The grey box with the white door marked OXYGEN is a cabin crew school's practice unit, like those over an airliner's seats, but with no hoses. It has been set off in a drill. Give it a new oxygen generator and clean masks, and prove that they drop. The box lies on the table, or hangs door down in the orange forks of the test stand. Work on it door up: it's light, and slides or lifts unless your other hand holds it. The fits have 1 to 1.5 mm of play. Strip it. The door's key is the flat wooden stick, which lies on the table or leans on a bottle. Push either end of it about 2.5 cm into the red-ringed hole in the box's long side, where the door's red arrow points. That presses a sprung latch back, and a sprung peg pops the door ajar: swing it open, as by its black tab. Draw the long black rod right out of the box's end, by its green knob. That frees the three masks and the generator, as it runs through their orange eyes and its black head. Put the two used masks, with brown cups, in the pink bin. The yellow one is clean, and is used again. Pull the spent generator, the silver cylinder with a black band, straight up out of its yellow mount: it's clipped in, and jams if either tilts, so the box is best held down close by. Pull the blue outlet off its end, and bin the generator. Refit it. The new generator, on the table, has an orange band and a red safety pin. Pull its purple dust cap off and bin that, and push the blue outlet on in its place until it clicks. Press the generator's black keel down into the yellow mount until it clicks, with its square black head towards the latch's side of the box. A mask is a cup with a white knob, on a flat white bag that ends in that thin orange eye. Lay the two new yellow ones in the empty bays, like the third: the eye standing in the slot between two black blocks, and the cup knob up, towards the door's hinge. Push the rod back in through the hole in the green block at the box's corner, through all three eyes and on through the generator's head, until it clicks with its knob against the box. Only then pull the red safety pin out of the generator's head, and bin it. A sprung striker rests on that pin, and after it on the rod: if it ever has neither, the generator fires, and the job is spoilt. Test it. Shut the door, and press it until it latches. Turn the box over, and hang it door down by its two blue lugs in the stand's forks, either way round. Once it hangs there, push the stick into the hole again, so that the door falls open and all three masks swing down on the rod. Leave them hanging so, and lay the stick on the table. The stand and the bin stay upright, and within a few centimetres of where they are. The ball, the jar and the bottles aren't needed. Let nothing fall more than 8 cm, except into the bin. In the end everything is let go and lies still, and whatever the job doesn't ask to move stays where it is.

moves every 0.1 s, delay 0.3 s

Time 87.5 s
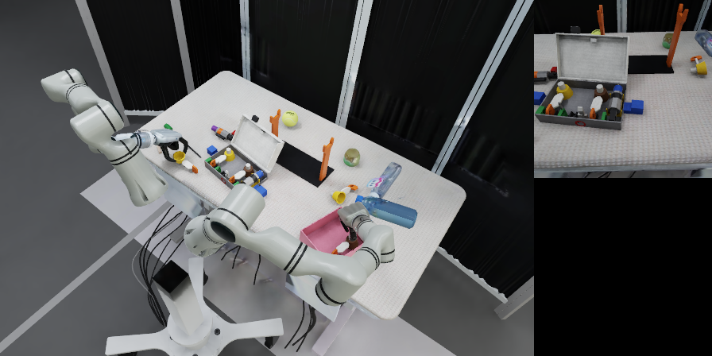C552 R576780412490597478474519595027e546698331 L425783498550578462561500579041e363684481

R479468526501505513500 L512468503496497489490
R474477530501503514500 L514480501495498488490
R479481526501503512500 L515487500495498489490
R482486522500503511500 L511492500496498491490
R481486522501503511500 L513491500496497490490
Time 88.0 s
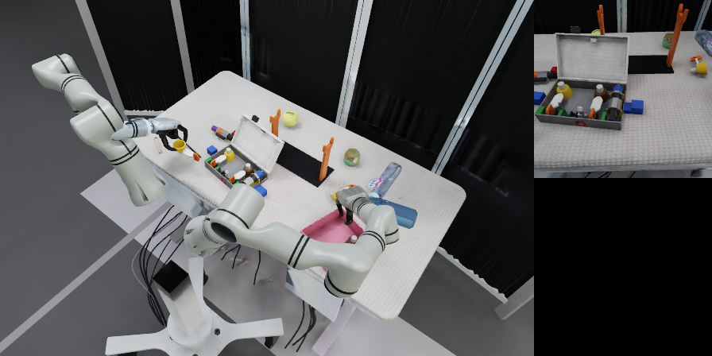C552 R569764418475594479477515596027e549689332 L429767498560569460558497582041e362673481

R480485524501504511500 L514490501496497489490
R482486522501503510500 L513491501496498490490
R481486522501503511500 L512491501496497490490
R479485524500504513500 L514489501496497489490
R481487522500503511500 L513490500496498490490
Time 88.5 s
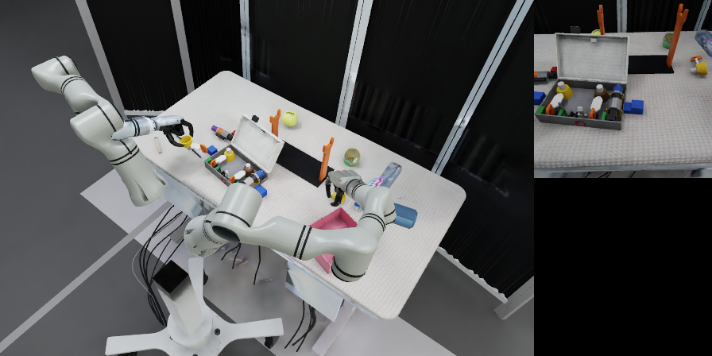C552 R559756430454587482481510598027e552685339 L436762498574553458553494585041e362674480

R481488522501503510500 L513491501496497489490
R479488524501504512500 L514490501496497488490
R481488522501503511500 L513491500496498490490
R481489522501503511500 L514490500496497490490
R479489524500505512500 L515489500495496488490
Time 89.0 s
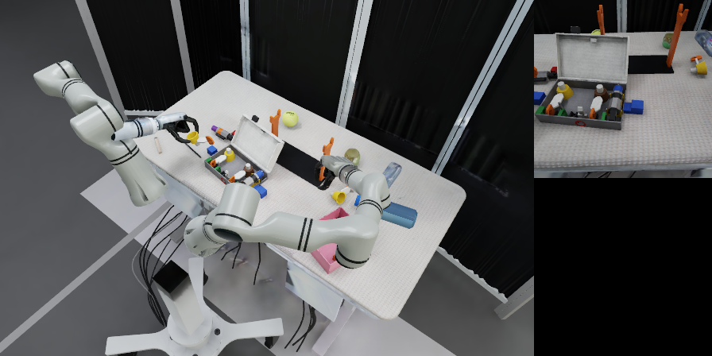C552 R549750441436575486486506599027e554684346 L442757498584534458547492588041e361679480

R480490522501504511500 L513491500496497490490
R480490522501503511500 L513491501496498490490
R478490524500504513500 L515489501495497488490
R481491522501503511500 L513491500496497490490
R481492522501503511500 L513490500496497489490
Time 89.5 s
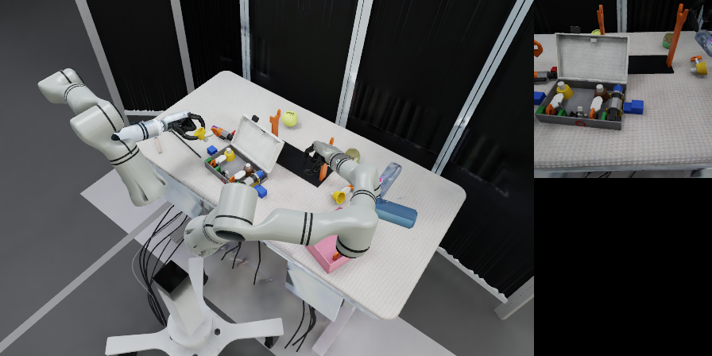C552 R538744452421560492492503600027e555686353 L449752498591514461541492591041e361685480

R479492525500505513500 L514489501495497488490
R481492521501503511500 L513491500496497490490
R480493521501503511500 L514491500496497490490
R478493525500505513500 L515489501495496488490
R481494521500504511500 L513491501496497490490
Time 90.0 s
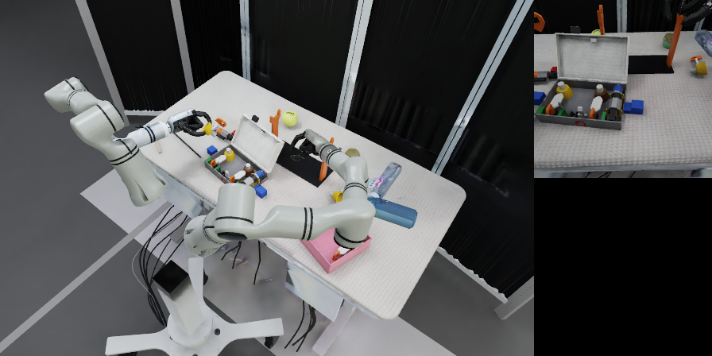C552 R529740463410543497498501600027e556689360 L455747499593494465535492594041e363692479

R480495521501503511500 L513490501496497489490
R478494525501504513500 L515489501495497487490
R480494521501503511500 L513490500496498490490
R481495521500504511500 L514490500496497490490
R479495525500505514500 L515488501494496487490
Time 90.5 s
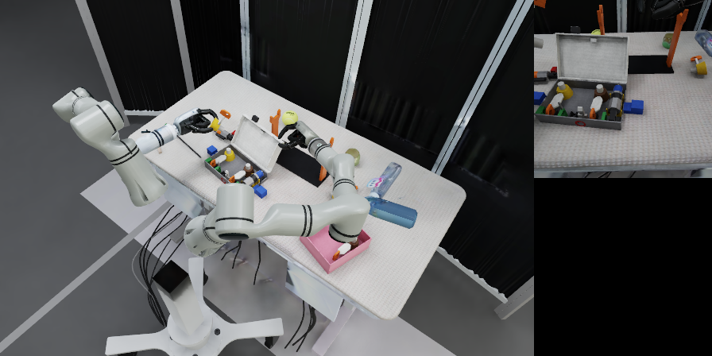C552 R519738474403524504504501600028e555694367 L462743499592474471528494596041e365701478

R480495521501503511500 L514490499495497489490
R480495521501504512500 L513491500496497490490
R481494524500505513500 L514490501495497489490
R481496521500503511500 L513491500496497490490
R483495515501502507500 L510492500497498492490
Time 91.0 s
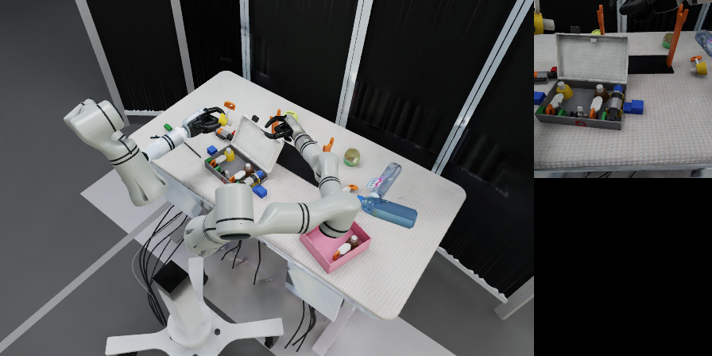C552 R507735486401501511511502599028e551703375 L470737499586453480522498598041e370711476

R485495510501502505500 L508494501497498493490
R486495507500501503500 L506495501498498495490
R488496506500501502500 L505496500498499496490
R490497505 L504496501498499496490
R492498504500501502500 L504497501499499497490
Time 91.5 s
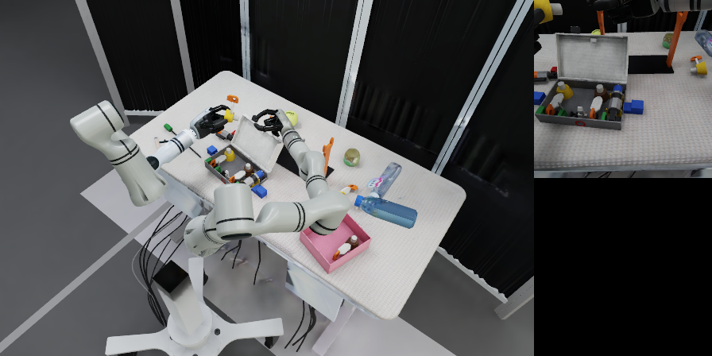C552 R499734493402488515515503599028e546709381 L475733499579440486518501598041e375717474

R493498503 L503498500499499498490
R493498503 L503498500499499498490
R493497503500500502500 L503497501499499497490
R494498503 L502497501
R497498502 L501499500
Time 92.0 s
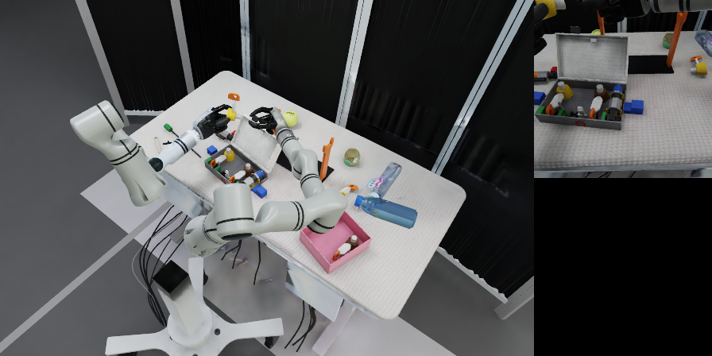C552 R494733496402485517516504599028e545711383 L477732499575435489517503599041e378720473

R500498501
R501498501
hold
hold
hold
